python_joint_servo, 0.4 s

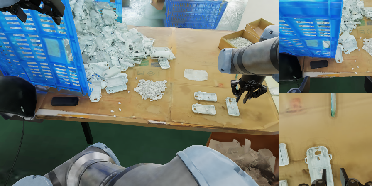R joints -87 -108 -114 -49 90 11, 531 -356 51, 0 1 -100, -15 -99 -1, 26. L joints -45 -52 -109 -86 71 41, 371 308 441, 49 3 -87, 0 -100 -3, 88. Camera -119 2 714, 69 7 -72, 11 -99 1
right.servo_j([-1.520, -1.881, -1.981, -0.847, 1.576, 0.192])
right.gripper.move(0.026)
left.servo_j([-0.779, -0.908, -1.908, -1.497, 1.233, 0.722])
left.gripper.move(0.088)

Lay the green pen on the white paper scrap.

right.servo_j([-1.563, -2.182, -1.549, -0.987, 1.576, 0.166])
